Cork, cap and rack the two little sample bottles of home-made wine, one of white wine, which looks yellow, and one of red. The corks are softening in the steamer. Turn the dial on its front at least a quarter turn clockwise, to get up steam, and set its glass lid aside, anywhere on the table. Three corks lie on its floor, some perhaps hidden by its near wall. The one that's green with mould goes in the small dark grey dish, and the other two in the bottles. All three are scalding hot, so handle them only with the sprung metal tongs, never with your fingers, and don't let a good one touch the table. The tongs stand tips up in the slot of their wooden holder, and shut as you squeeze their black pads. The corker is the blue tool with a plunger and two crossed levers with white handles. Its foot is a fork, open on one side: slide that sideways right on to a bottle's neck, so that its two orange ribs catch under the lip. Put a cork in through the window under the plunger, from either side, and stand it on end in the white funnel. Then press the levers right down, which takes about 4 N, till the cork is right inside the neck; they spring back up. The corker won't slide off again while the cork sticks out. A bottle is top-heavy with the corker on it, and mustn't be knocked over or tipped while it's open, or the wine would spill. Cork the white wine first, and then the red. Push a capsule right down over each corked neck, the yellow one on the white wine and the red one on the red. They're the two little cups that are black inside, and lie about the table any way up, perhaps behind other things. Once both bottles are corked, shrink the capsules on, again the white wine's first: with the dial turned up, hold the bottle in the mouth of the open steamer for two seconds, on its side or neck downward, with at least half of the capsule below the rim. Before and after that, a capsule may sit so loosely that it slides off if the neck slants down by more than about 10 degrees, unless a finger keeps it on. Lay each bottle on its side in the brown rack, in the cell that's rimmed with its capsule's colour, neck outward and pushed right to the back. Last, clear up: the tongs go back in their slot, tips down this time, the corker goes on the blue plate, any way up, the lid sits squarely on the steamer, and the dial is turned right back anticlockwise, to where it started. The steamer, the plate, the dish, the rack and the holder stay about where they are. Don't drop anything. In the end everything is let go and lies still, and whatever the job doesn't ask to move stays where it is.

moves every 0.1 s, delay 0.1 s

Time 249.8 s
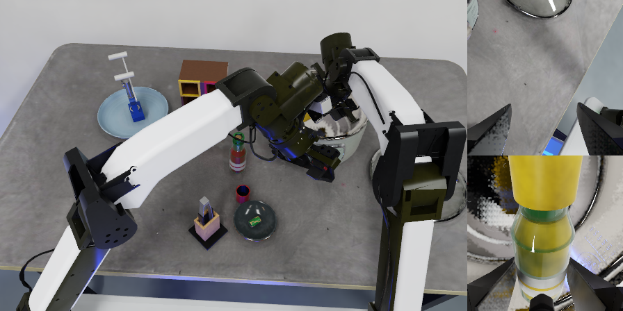C554 R560656403512588545450466580042 L541633334560580493549456425055

R500502496
R500502496
R500501497
hold
hold
hold
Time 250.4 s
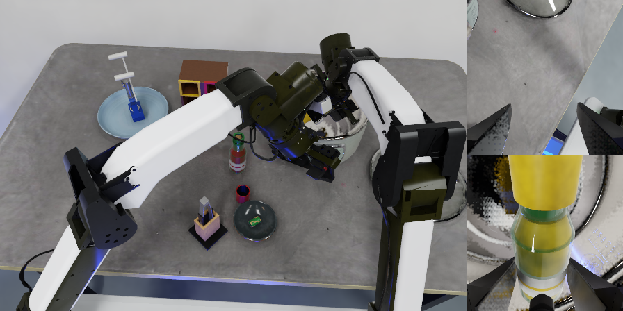C554 R561656402513589544450468580042 L541633334560580493549456425055

hold
hold
hold
hold
hold
hold
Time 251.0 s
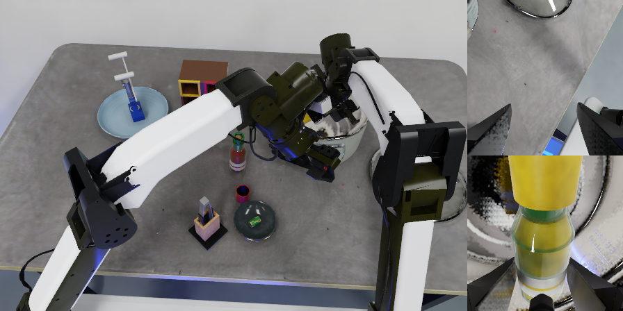C554 R561656402513589544450468580042 L541633334560580493549456425055

hold
hold
hold
hold
hold
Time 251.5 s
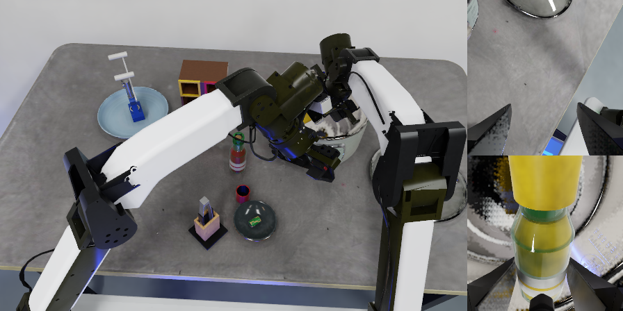C554 R561656402513589544450468580042 L541633334560580493549456425055

hold
hold
hold
hold
hold
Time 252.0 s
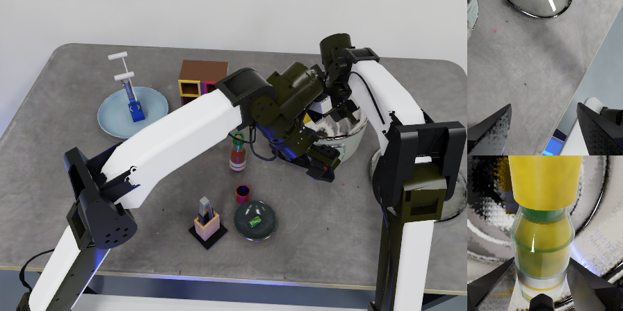C554 R561656402513589544450468580042 L541633334560580493549456425055

hold
hold
hold
hold
hold
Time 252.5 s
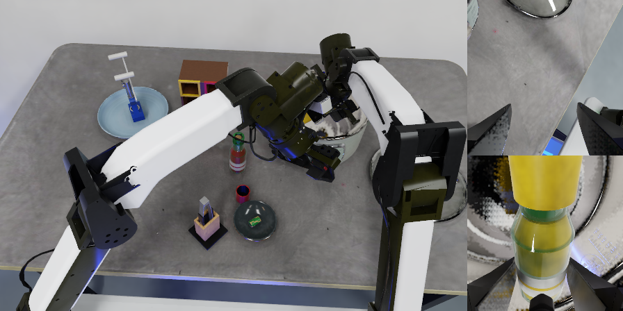C554 R561656402513589544450468580042 L541633334560580493549456425055

hold
R500486500 L488498501494497496513
R500472500 L475495502487494493513
R498466498504499505490 L470486508484491490506
R496471493506499509490 L471482509484490489500
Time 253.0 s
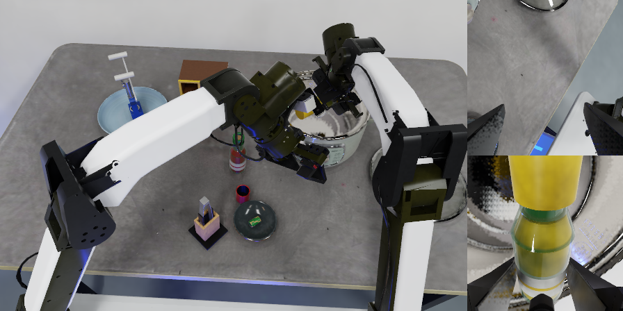C554 R560649402512588545450466580042 L534632334564576487550446432067

R495483491508498514490 L475482507485491490500
R494490493511498516490 L479480507486491491500
R493495496512498518490 L481480510487491492500
R492493498513498519490 L481480511487491493500
R491490500514498520490 L482481513487491493500
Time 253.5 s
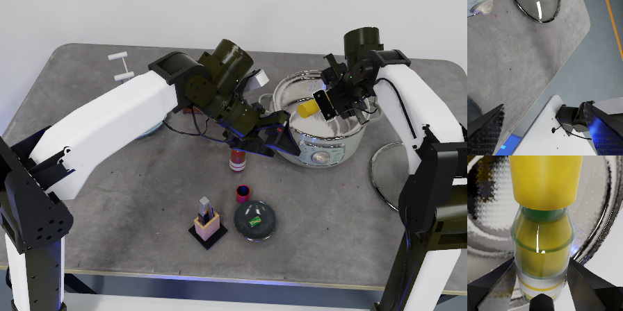C554 R558643395491581558458444572042 L522622340577562483551425457067

R491489502514498520490 L483481513487491494500
R490488503513498520490 L484481514488491494500
R489487503512498521490 L485481516488490493500
R487484502512499521490 L487481518488490492500
R484482501512499521490 L488483519488491492500
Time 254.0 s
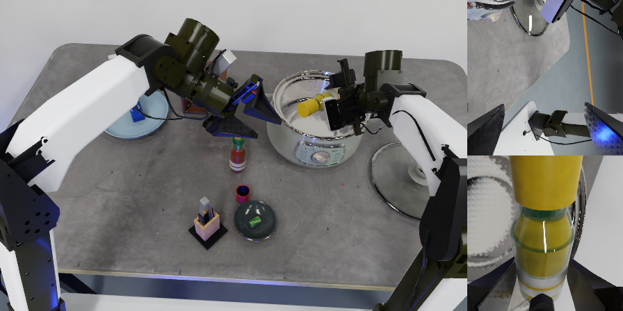C554 R556641394472566570474425560042 L515614347584552485548415478067

R479479499512499521490 L490490521487492493500
R476477496512500522490 L492493523486492493500
R470475491512500521490 L495497526486493492500
R467473487512500520490 L496498526487494492500
R477478492509499514490 L498498518492496494500
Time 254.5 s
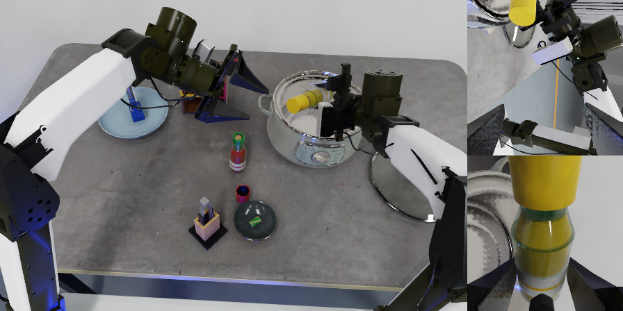C554 R544634390456541580501411545042 L511611360592538487539408506067

R479478491509500513490 L499501517492497495500
R479481488509500513490 L500503518492498494500
R476480487509499513490 L500507519491498495500
R487483495507500509490 L499503513495498496500
R491485496506501508490 L500503510495499497500
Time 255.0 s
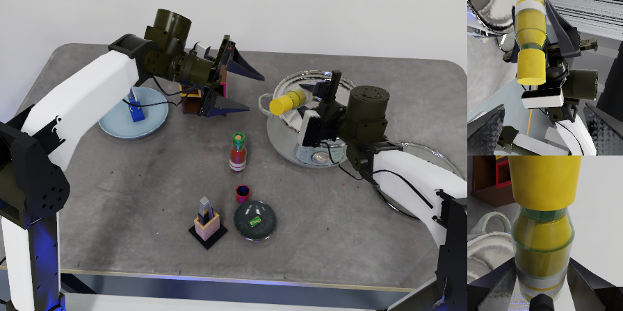C554 R535629385450526583514408537042 L511613367594530487532407517067

R491487494506501507490 L501504511495500497500
R488486493506500507490 L501507511495500497500
R491486495505500507490 L500505510496499497500
R494488497505500506490 L500502508497499498500
R495489497504500505490 L501504507497500498500
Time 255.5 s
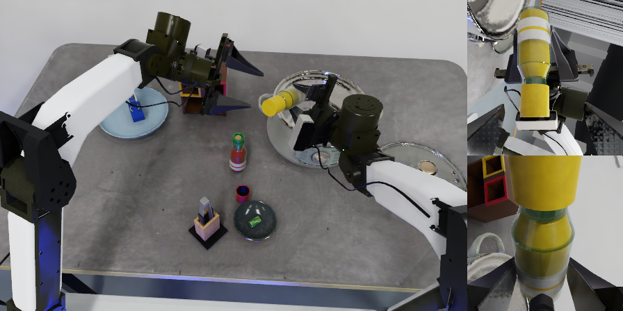C554 R530626382448516584521407531042 L511615371596525486528407524067

R494489497504500505490 L500505507497500499500
R494490497504500505490 L500503507498500498500
R495490497504500505490 L500502507498499498500
R497491498503501504490 L500501505
R499491500503501503490 L500502503
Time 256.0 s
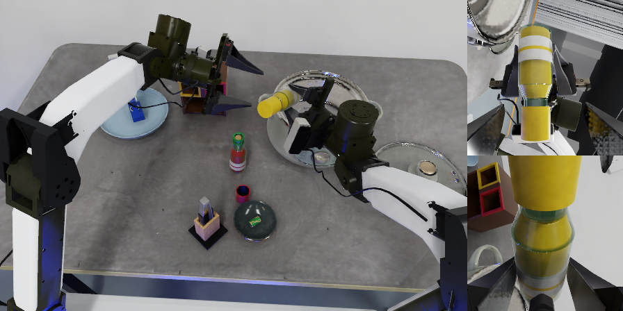C554 R527625380447512584525408529042 L512616373596523486526407527067

R501492501503501502490 L500503502
R501493501502501502490 L500503501
R501494501 L500503501
R501494501 L500503501
R500495501 L500502501
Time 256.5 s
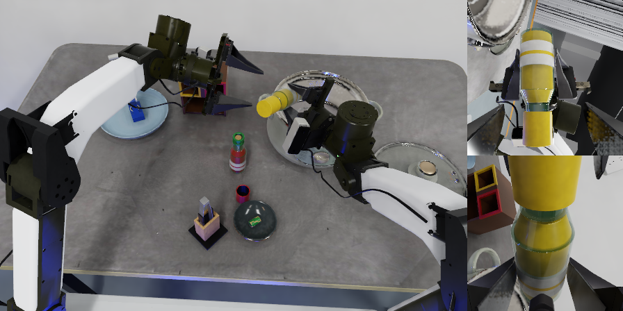C554 R527624380447510584526408528042 L512616374596523486526407527067

R500497501
hold
hold
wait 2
L509503499
L519506497500501500500
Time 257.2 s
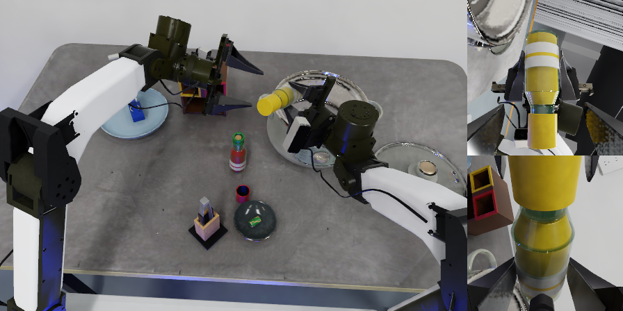C554 R527623380447509585527407527042 L512616374597522486525407528067

L516505498
L516504498
L515502500
L515503500
L514503499
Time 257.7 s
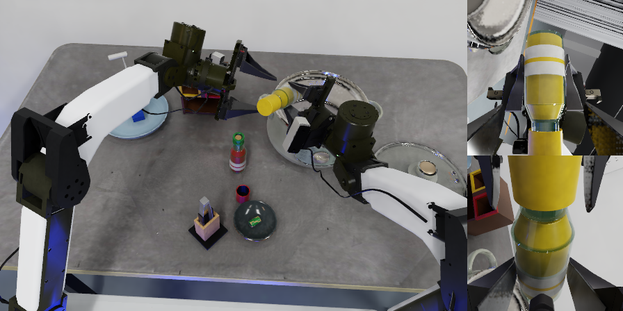C554 R527623380447509585527407527042 L519619372596522485526407528067

L511503501
L509502502
L507500501
L507499501
L507499501
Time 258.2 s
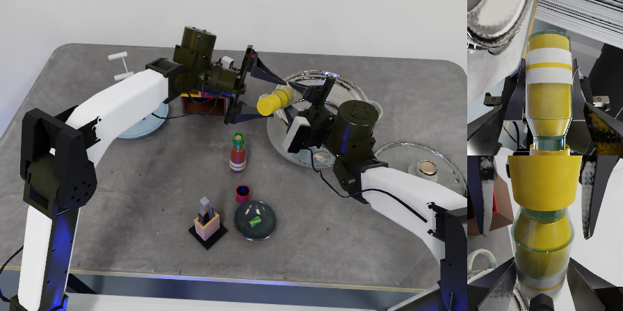C554 R527623380447509585527407527042 L524621371596522485526408528067

L509500501
L507499501
L504498501
L501497502
L501497502501499499460
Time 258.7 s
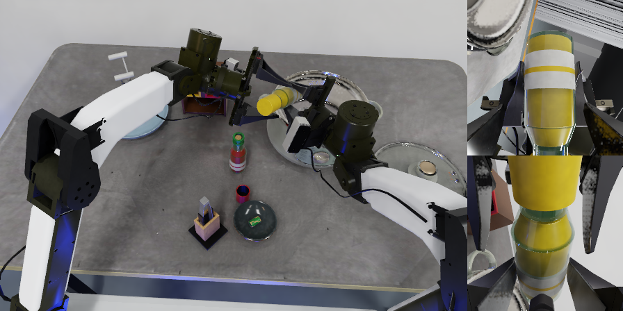C554 R527623380447509585527407527042 L526621371596523484526408528067

L501498502502499499460
L501498502501500500460
L500500501500500501460
L500501500500500500460
L500501500500499500460
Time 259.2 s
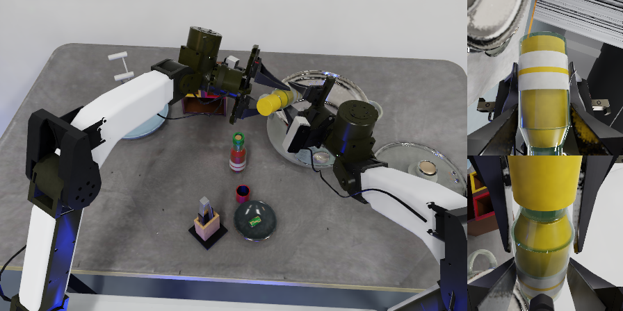C554 R527623380447509584527408527042 L526620371596522485525407527042

hold
hold
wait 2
R500499500500500500523
R500499500500500500523
R501500500500500500519
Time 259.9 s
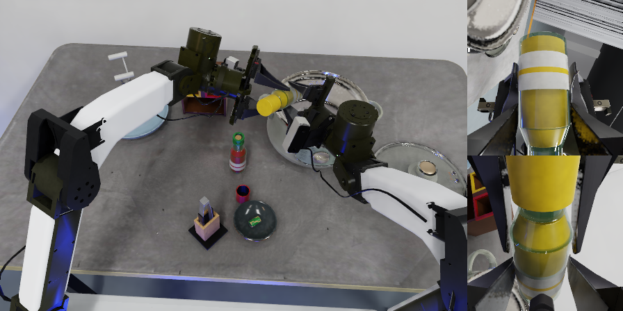C554 R527623380448509585527407526052 L526621371596522486526407528042

R500504499 L500497500
R499505499 L500497500
R499504499 L500497500
R500504499 L500497500
R499504499 L500497500
R500504500 L500498500
R500504500 L500498500
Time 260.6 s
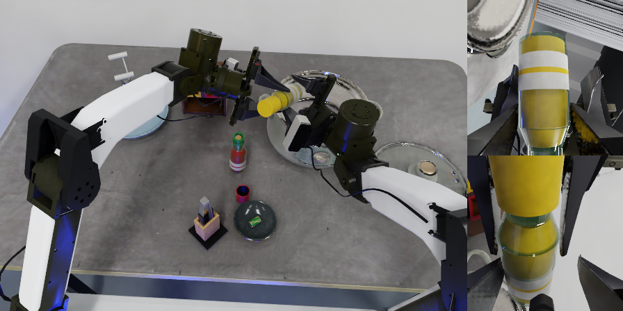C554 R527622380448508585527407525063 L526621371596523486526408528042

R500504500 L500498500
R500503500 L500498500
R500502500 L500498499
L500498499
hold
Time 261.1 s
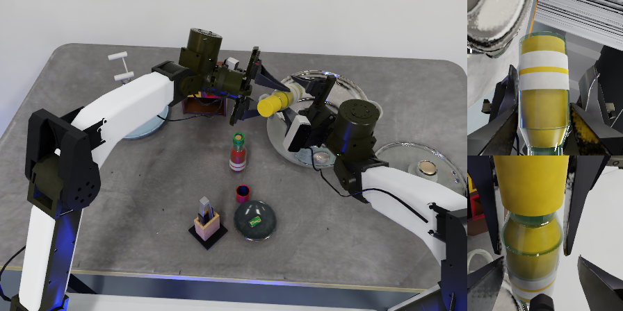C554 R527622380448509585527407526063 L526621371596522486526408528042

hold
R509500488
R517499475
R515501473497501503500 L486498505505497504490
R507506477494501506500 L472498511509493508490
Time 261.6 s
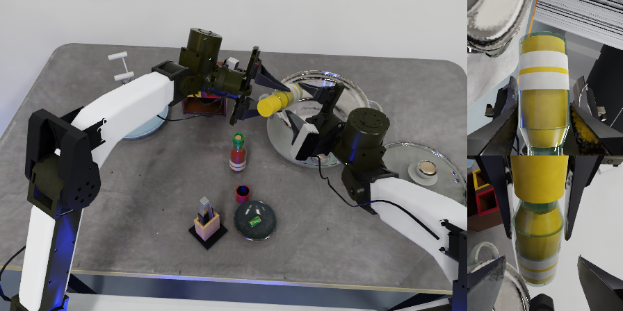C554 R531623374448509585528408527063 L526621371596523486526407527042

R504509485493501506500 L471498512509492508490
R497512491490503508500 L469503509510492510490
R491516495487504511500 L467512504510493512490
R493513497490503508500 L476512501506495510490
R494513498490504509500 L476517502507495511490
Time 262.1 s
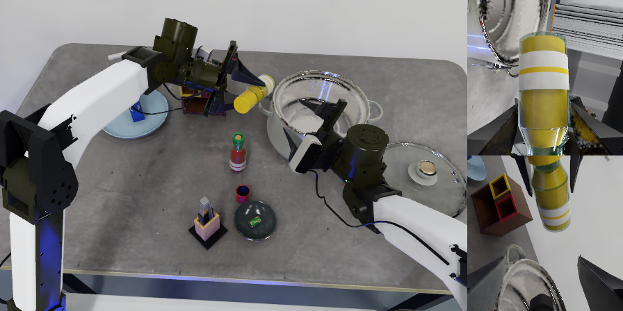C554 R530628368449515585540417539063 L512621375593536499535408516042

R491515497488505511500 L472523501508495513490
R493513497490504508500 L478519499506496510490
R493513497490505508500 L477521502507496511490
R491516497488506510500 L474525502509496513490
R493514497490505508500 L479521501507496511490
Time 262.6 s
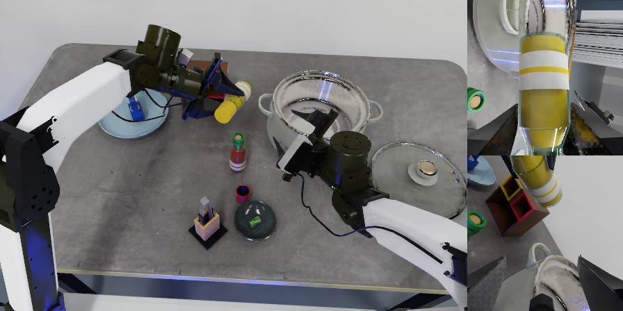C554 R526635367452522585553431548063 L502629376587549510548413508042

R493514497490506509500 L477522504507496511490
R490517496488507511500 L474526506508495513490
R492513497490505508500 L480521505507496511490
R493514498490506509500 L479521508508495512490
R490517497489508510500 L476523510509495513490
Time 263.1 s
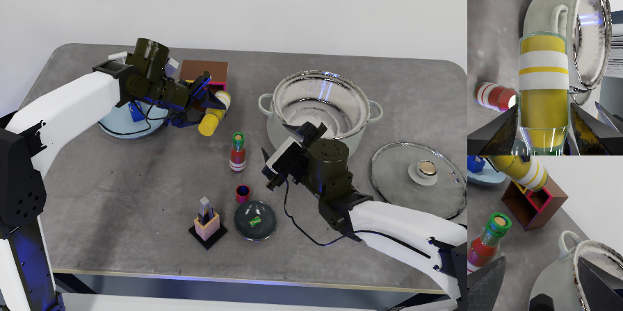C554 R521643365455531584566448554063 L492639378577561520562422501042

R492512498492506508500 L481519508507496511490
R492512498492508508500 L479520511507495512490
R489518497489510510500 L476522514509495513490
R491513497492507508500 L480517510507496511490
R491512498492508509500 L478518513507495512490
